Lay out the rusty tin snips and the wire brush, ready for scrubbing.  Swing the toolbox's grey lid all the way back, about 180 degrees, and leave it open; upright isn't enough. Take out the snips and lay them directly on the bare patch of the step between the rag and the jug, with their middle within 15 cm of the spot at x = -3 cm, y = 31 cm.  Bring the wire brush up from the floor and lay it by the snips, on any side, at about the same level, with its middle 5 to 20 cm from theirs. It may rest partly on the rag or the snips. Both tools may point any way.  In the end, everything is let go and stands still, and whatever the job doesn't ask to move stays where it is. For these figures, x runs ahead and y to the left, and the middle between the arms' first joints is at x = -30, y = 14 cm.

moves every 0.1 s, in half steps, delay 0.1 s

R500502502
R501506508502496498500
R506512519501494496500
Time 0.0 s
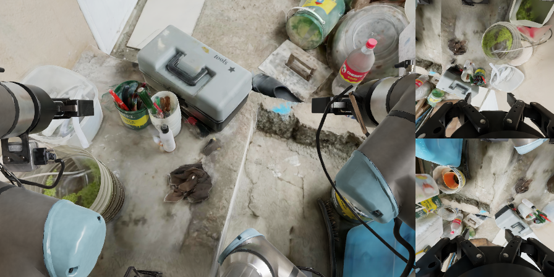C569 R565642325497588547400498497088 L431639320498588548400500496088

R508522531503488493500
R510530545504482489500
R512540557508478486500
R511550569509472482500
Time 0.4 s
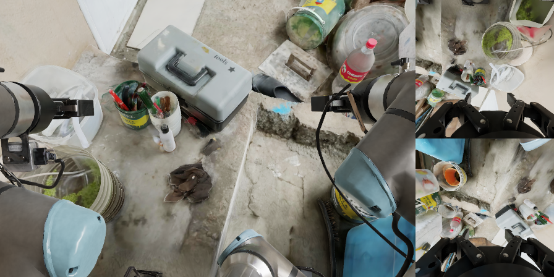C569 R566644328497588547400501493088 L431639320498588548400500496088

R508560580511468480500
R502570589512464477500
R495580594514460475500
R483588599515456473500
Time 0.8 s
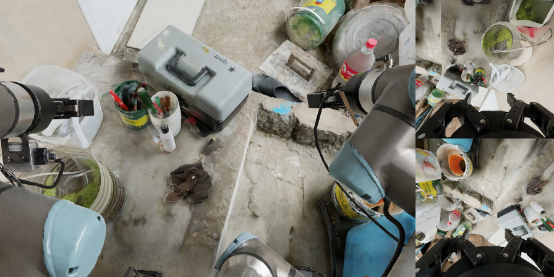C569 R567651337498586551402509480088 L431639320498588548400500496088

R473596600517454470500
R461602599519452468500
R448608595518450466500
R434612587520448466500
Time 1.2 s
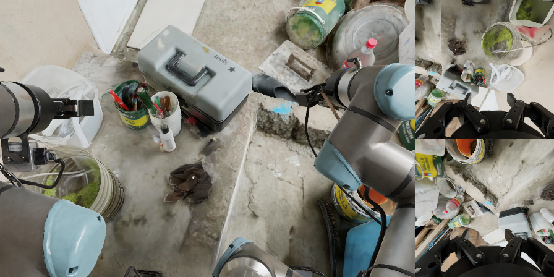C569 R565662349498583556410522463088 L431640320498588548400500496088

R421614577522446464500
R409616567524446463500
R398614553524446463500
R387612539526446463500
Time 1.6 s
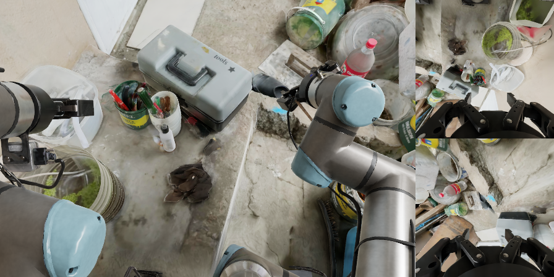C569 R556676359496578563424539447088 L431640320498588548400500496088

R380608524526446463500
R374602509526446465500
R371594493528446464500
R370586477528448464500
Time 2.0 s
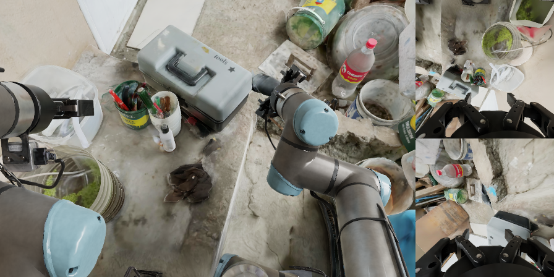C569 R542689363493571570445555438088 L431640320498588548400500496088

R371578462528450466500
R373568450528452466500
R379560439527456469500
R386550431527458471500
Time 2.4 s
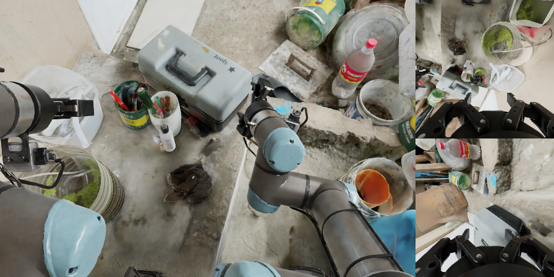C569 R526698360487564576468569436088 L431640320498588548400500496088

R393540426528460473500
R403532422526464475500
R411524423524466477500
R421518425522470478500
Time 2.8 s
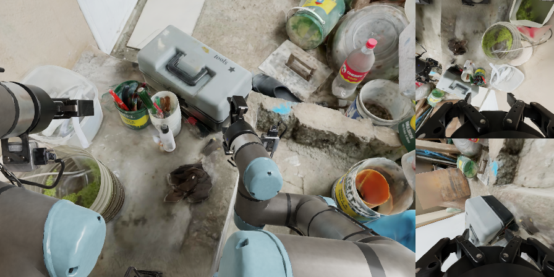C569 R513704352480557580487579440088 L431640320498588548400500496088

R432512429521474480500
R444508435517478483500
R453504443514480487500
R463502454512484490500
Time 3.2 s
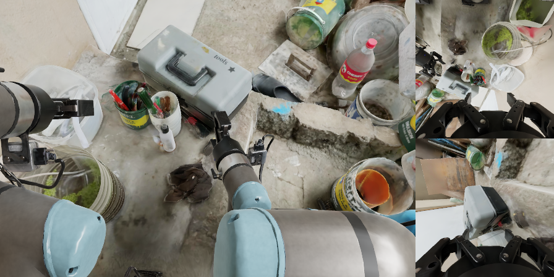C569 R504706343476552582500585447088 L431640320498588548400500496088

R474502466509488492500
R484500479505492495500
R490500488
R495500493
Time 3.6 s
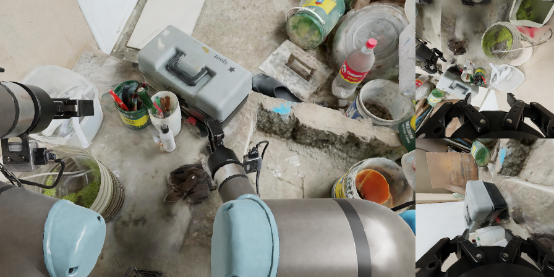C569 R501706339473549583506587450088 L431640320498588548400500496088

R497500496
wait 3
R498508511
R491528540
R483562576498500502500
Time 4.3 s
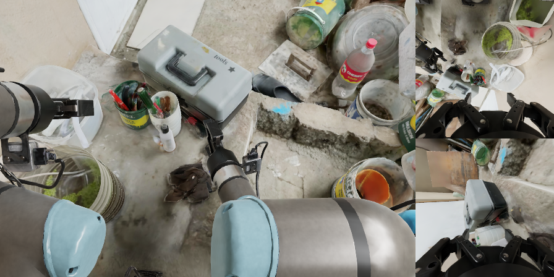C569 R501706338473549582507587450088 L431640320498588548400500496088

R478594606
R474616613
R477612596
R483584566
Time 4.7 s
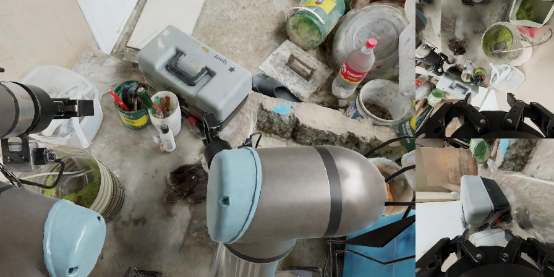C569 R498715349472550582506586450088 L431640320498588548400500496088

R489556539
R496530521
R498516511
R499508506
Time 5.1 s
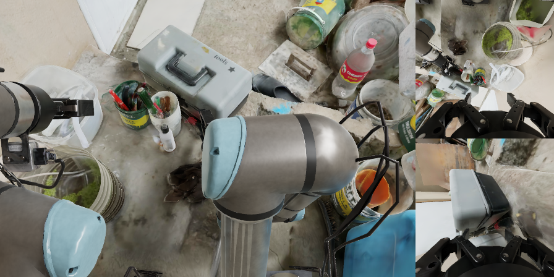C569 R497723355472550582506586450088 L431640320498588548400500496088

R501504504
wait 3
R503500504500498502500
R503500504
R503500506
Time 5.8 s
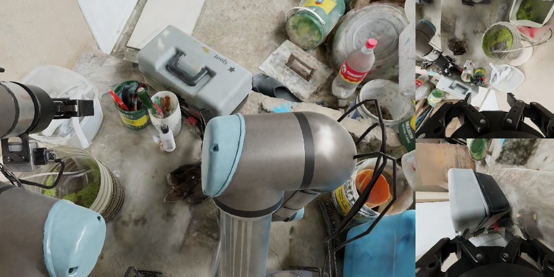C569 R497724356472550582506586450088 L431640320498588548400500496088

R505500505
R505500505498500500500
R505500507
R505500507
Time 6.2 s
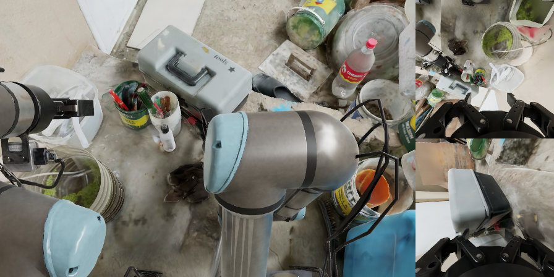C569 R497724356471550582506586450088 L431640320498588548400500496088

R505498507
R505498507
R505498507
R505498507498500502500
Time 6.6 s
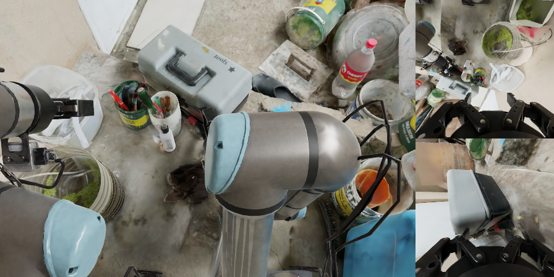C569 R498724357471550582506586449088 L431640320498588548400500496088

R503498506
R505498505
R503498504
R503498504
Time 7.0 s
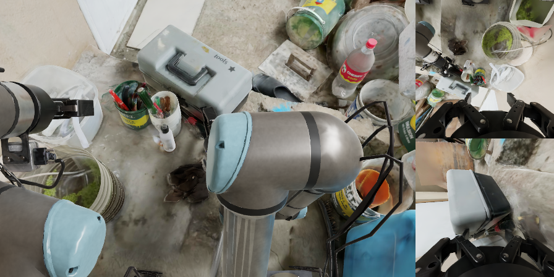C569 R498724357471551581505586449088 L431640320498588548400500496088

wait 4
R505488505
R506476509
R506474509
R508468513
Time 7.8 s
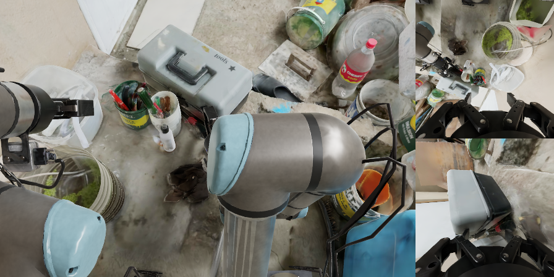C569 R498723358471551581505585448088 L431640320498588548400500496088

R511464514
R511460516
R511464514
R511464516
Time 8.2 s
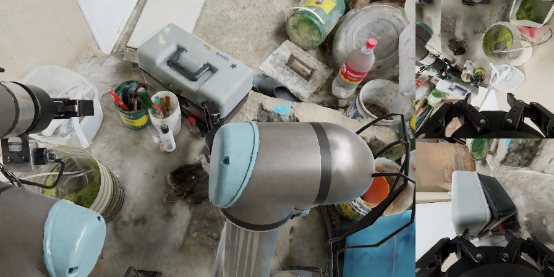C569 R499719359470551581505585448088 L431640320498588548400500496088

R513462518
R514460520
R514462522
R516460521502500498500
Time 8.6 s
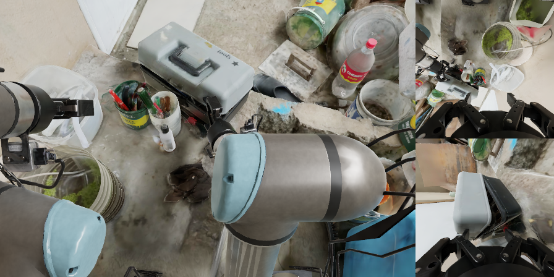C569 R500715361470551581505586448088 L431640320498588548400500496088

R516462523
R519460525501498496500
R518464523
R521464525503496493500
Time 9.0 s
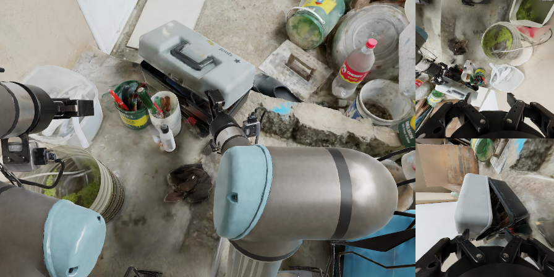C569 R502710364471550581506586449088 L431640320498588548400500496088

R521464525503496491500
R523464526504494489500
R523466526504494489500
R523466526504494489500
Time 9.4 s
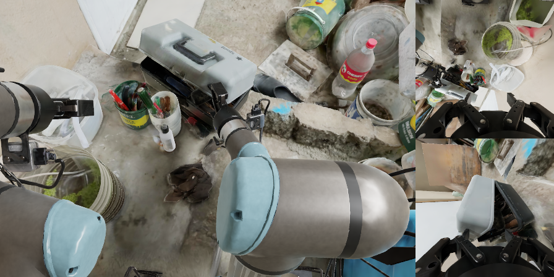C569 R504706367471550581510586450088 L431640320498588548400500496088

R523466526504494489500
R523464526504494489500
R518470521503496491500
R514466520
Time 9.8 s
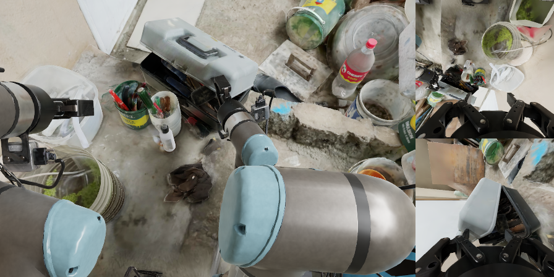C569 R507702370471550581515586452088 L431640320498588548400500496088

R507464517500500500500
R505458517
R503460516
R506462519497504509500
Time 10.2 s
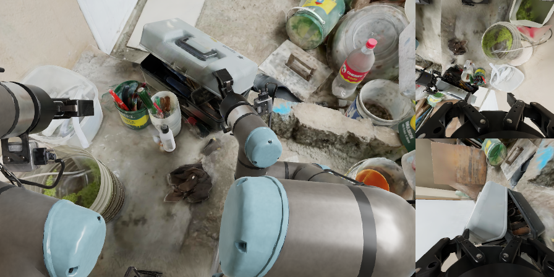C569 R508698372471551581516586452088 L431640320498588548400500496088

R510462523495508515500
R513462526493510519500
R515466526492512522500
R519468529492514526500
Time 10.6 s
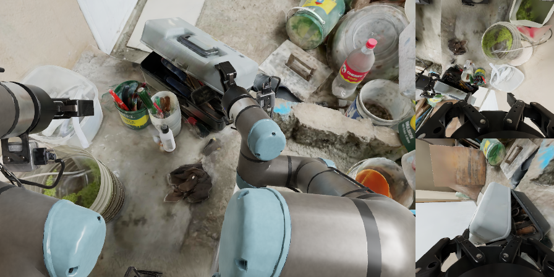C569 R509694375471551581510586450088 L431640320498588548400500496088

R522472531491514528500
R524474532491516530500
R524476530491514528500
R528482530491516530500
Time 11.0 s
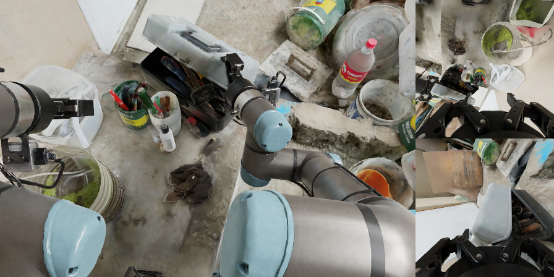C569 R511691378470550581498585447088 L431640320498588548400500496088

R530486531490516534500
R534490530490518536500
R527496526491514530500
R529500525490514532500
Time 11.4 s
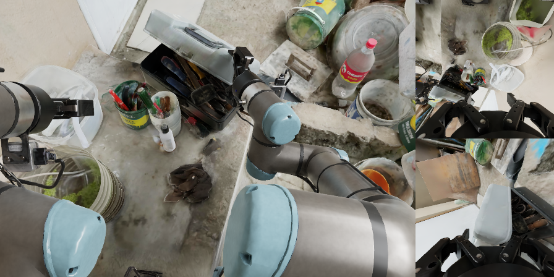C569 R515689382468549581483581444088 L431640320498588548400500496088

R529504525488512537500
R529504523488512535500
R531504525485512541500
R533504526482514546500
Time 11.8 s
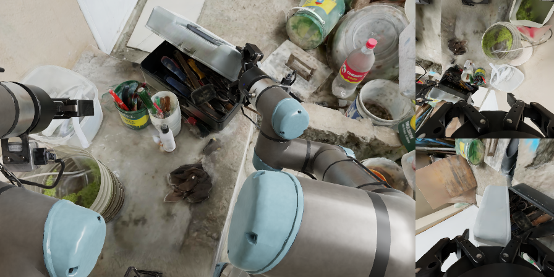C569 R518689385466548581469575442088 L431640320498588548400500496088

R526502520484510537500
R526500522483508540500
R526498522481506542500
R527496526479504542500
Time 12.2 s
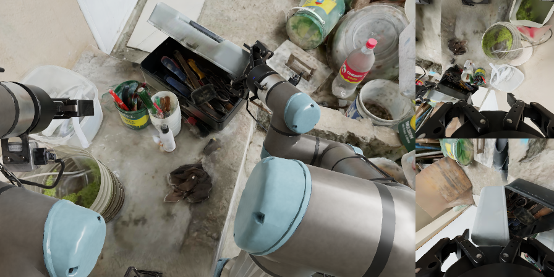C569 R522689387461547579454564439088 L431640320498588548400500496088

R528494530477504543500
R528494530477502541500
R528494533477502539500
R529496535478500536500
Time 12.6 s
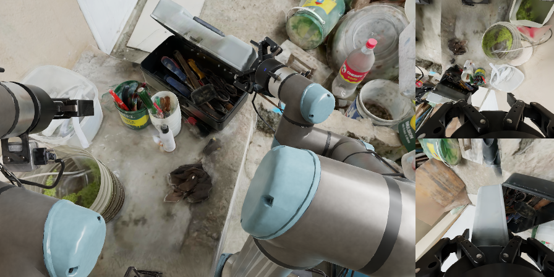C569 R525689391454547576443550435088 L431640320498588548400500496088

R527496538478500535500
R522498531483500528500
R522500531483498528500
R524502530481498528500
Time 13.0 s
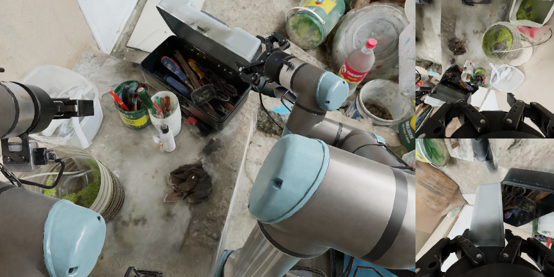C569 R528688395448546571437535431088 L431640320498588548400500496088

R524502532479496530500
R521502527482496524500
R521504529482496526500
R524506530480498526500
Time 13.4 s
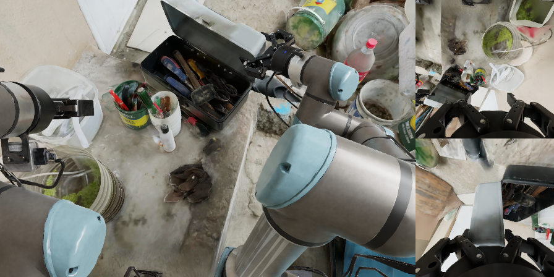C569 R531689399442546567435523428088 L431640320498588548400500496088

R524508532479498528500
R521508527482500522500
R521510529480500522500
R521512529480502522500
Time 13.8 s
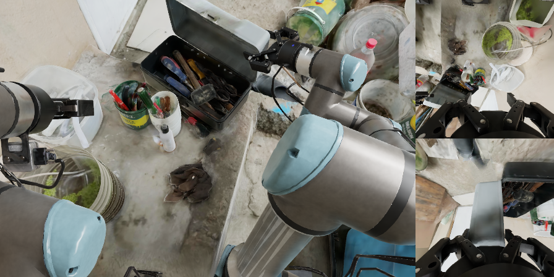C569 R533689402436544563434510426088 L431640320498588548400500496088

R524514532478502524500
R521512529480504522500
R522514531480504522500
R522516531478504522500
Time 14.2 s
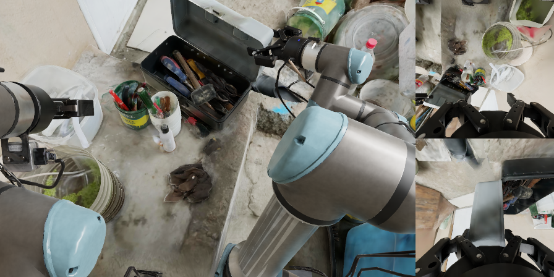C569 R536691406433544560433497426088 L431640320498588548400500496088

R524518532476504523500
R521516529479504520500
R522520531477504520500
R522522531478504522500
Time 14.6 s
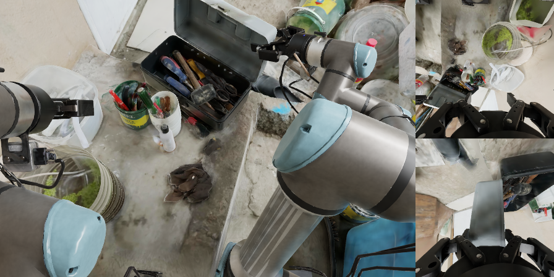C569 R539693409430543557432485428088 L431640320498588548400500496088

R522524531476504523500
R519522527479502520500
R519524527477506520500
R519526527477508520500
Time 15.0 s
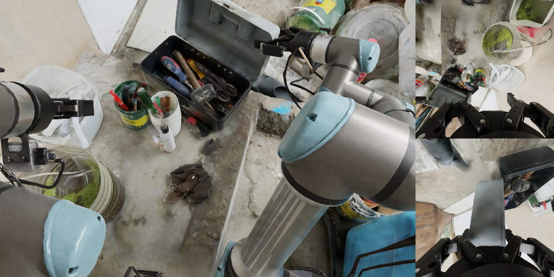C569 R541695413427542554433472431088 L431640320498588548400500496088

R521528529475510521500
R519526525477510518500
R519528525477512518500
R518530523477512518500
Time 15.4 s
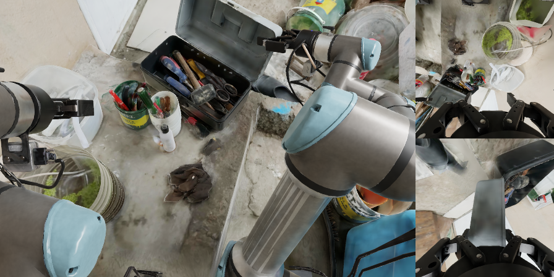C569 R544699416426541553433460437088 L431640320498588548400500496088

R519532525475514521500
R516530521479512518500
R516532521479512518500
R516534521477514518500
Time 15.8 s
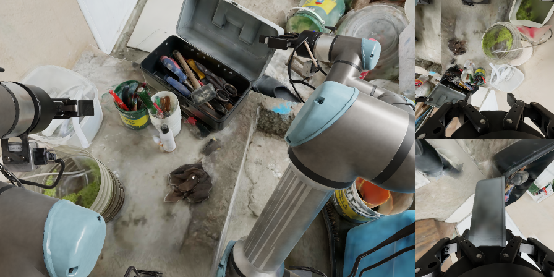C569 R546702419425540553434450445088 L431640320498588548400500496088

R516536521477514520500
R513532518479512518500
R513534518479512518500
R513536516477512518500
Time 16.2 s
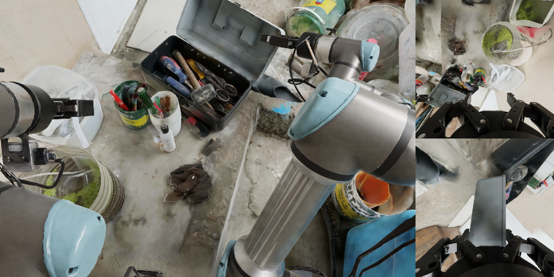C569 R548706421425540553435440454088 L431640320498588548400500496088

R513540516477512518500
R511536514479512518500
R510538512479512518500
R510540512477512518500
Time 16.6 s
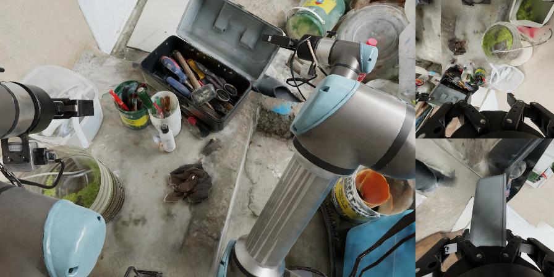C569 R549711423425539553438431463088 L431640320498588548400500496088

R510542512475512519500
R508538511479512516500
R508540509479512516500
R507540507479512516500
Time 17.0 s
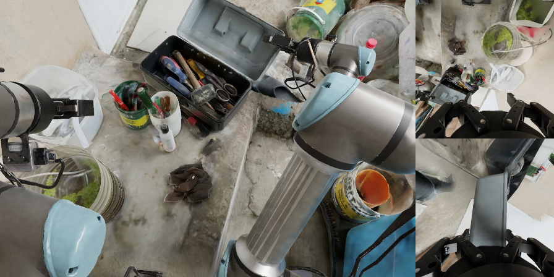C569 R550716425425539554441424473088 L431640320498588548400500496088

R507544507477512516500
R505538505478510514500
R505540505479512516500
R505542503477512516500
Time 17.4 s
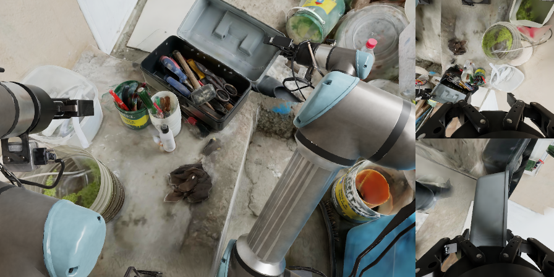C569 R551721425425539554446418483088 L431640320498588548400500496088

R505546503477512516500
R502540502479512516500
R502542500479512516500
R500542498477512516500
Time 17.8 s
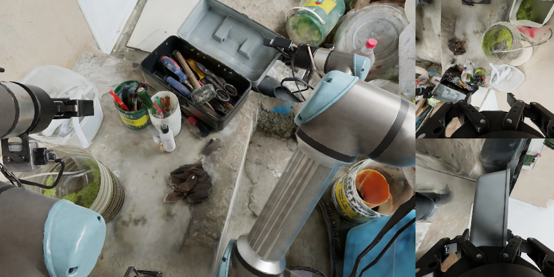C569 R551726426425539554451413494088 L431640320498588548400500496088

R500546498477512516500
R499540496478510514500
R497542494479510516500
R497542494479512516500
